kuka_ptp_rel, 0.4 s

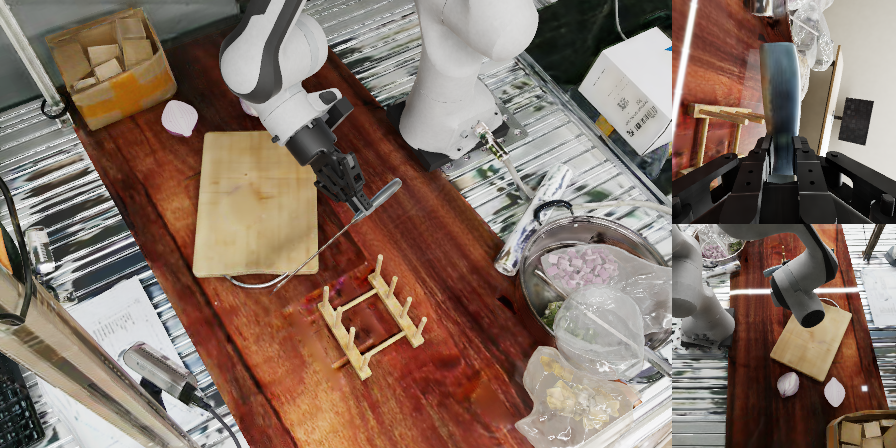R joints 7 -1 -13 -157 62 104 62, 289 167 192, -22 88 -41, -20 37 91, 15. Camera 578 556 1000, -25 -41 -88, -87 49 2

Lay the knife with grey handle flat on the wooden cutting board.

PTP_REL {A1 -1.74, A2 3.47, A3 -1.47, A4 7.43, A5 -13.03, A6 0.03, A7 -1.65}
GRIP(0.2)
